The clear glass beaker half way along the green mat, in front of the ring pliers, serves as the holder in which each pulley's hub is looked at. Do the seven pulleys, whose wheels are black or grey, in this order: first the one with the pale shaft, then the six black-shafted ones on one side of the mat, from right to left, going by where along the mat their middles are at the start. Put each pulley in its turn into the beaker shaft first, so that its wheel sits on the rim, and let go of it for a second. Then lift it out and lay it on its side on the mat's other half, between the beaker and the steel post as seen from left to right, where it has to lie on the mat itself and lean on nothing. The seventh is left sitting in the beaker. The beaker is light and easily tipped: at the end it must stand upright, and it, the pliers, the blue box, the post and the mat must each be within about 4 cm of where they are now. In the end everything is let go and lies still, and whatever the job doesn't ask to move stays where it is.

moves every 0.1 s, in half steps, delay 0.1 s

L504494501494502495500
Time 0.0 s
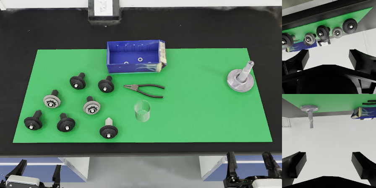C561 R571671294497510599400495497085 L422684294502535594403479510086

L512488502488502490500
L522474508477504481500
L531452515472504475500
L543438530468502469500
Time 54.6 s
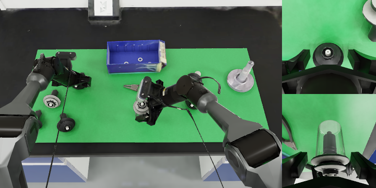C561 R497696345438578511480498402081 L432708378514593535401511512081

R497500495 L507500498
L504500498
hold
R501498498500498500460 L501500498500500500460
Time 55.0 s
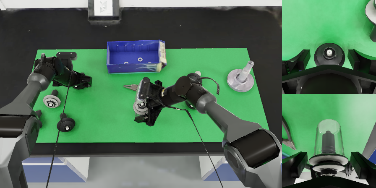C561 R497696345438578511481499402081 L433708378515593535401511512081

R501498498502498501460 L501498498500500500460
R501498498502500501460 L500498500500500500460
R501498498500500500460 L500498500500500500460
R500498500500500500460 L500498500500500500460
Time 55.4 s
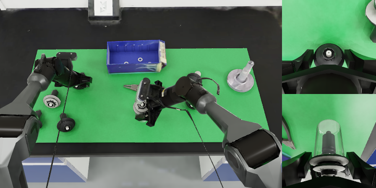C561 R497696345438577511481499402064 L433708378515593534401511512065

R500498500500500500460 L500498500500500500460
R500486503 L506486499500498497490
R502474504 L510474500501494496490
R503448505502502501490 L525462497497486487490
R503426505 L539450496496478479490
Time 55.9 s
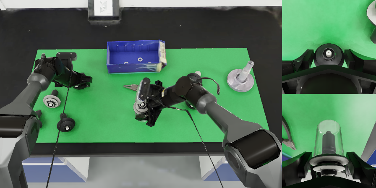C561 R497695345438578511481499402064 L434708377515593533401513508065

R503404505 L548444495497472475490
R503396505 L551442497497470472490
R506410505 L542450498498476477490
R522428510506500492490 L545452495494474475490
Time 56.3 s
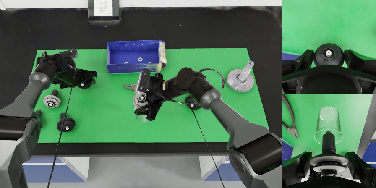C561 R497683345438578511482499402064 L440703376521592533403524494065

R539442516513498484490 L552452493494470472490
R556466522517496475490 L559448491491466467490
R568486527521494471490 L563448489489466466490
R574502529521492468490 L563450486486466466490
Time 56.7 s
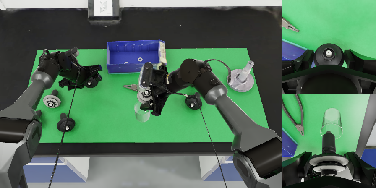C561 R502676345445583512486505401064 L448699374528591532410536476065

R577508532522490466490 L564450485486466466490
R579510533522490464490 L564450485485466465490
R579510533522488464490 L563450482484466466490
R583510531520488462490 L563452479479468465490
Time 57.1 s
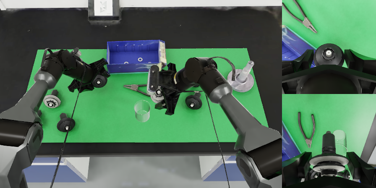C561 R515679349462591516496516401064 L459693371537588531426548453065

R586510531520488462490 L563454476479468465490
R589510530519488461490 L563454476478470464490
R591512527517488460490 L563452476478470464490
R592512526516486459490 L563452473475470464490
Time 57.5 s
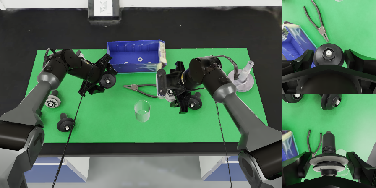C561 R525680351476595521506523403064 L467689368544585529442551437065

R595510525514486457490 L562452471472470465490
R597508527512484456490 L564452469469472465490
R600506526512484453490 L563452466469474465490
R601504525512484453490 L562452465469474465490
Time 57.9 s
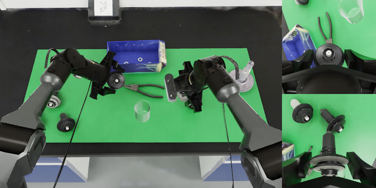C561 R538682354494597524521525405064 L477684363553581525465548419065

R601502525511484452490 L562450465468474464490
R599498524509484454490 L562450465466476465490
R599496524508482452490 L560450464464476465490
R600496522506482451490 L559450462461478466490
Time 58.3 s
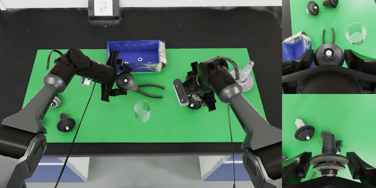C561 R550683356511596526534521408064 L486679359561576522486538408065

R596496521505484453490 L556450463462480467490
R577494519506488461490 L542458470473486473490
R570492518503488464490 L538460472476488476490
R566492520505488465490 L534462474478490477490
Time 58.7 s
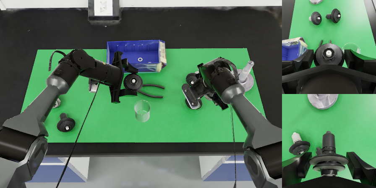C561 R558683356523593527542515411064 L492675354567572518500525403065

R563490520504488467490 L533464475478490480490
R560492518502490468490 L530466478479492481490
R552492519504490473490 L525470482484496482490
R549496516501492473490 L521472484487498484490
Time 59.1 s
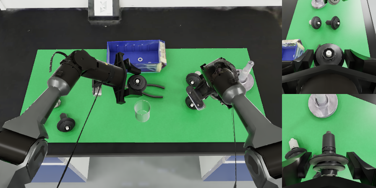C561 R563683357530591528547512412064 L495672353569570517507517402065

R547500518501492473490 L521472484487498484490
R547500518501492473490 L521472481487498484490
R550502517500492472490 L522472479487498484490
R547502518500492474490 L521472481487500484490
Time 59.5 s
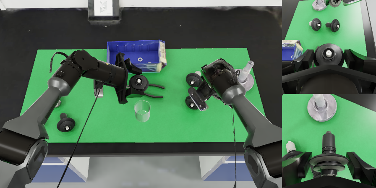C561 R565684357534590528549508413064 L497671352571569516510513401065

R543500517500494477490 L518474484490500487490
R537496515502494478490 L516476487492502488490
R534494515502494481490 L516478487493502489490
R533494516502494481490 L513478487493502489490
